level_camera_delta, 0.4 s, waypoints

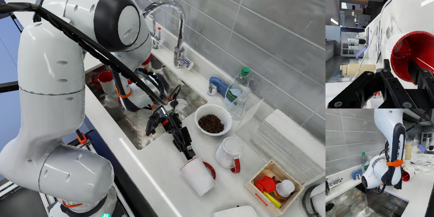R 99 725 307, 46 17 -87, -16 98 11, 33. Camera 805, 0 82 58, 100 0 0

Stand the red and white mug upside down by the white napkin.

R490449508544525504512
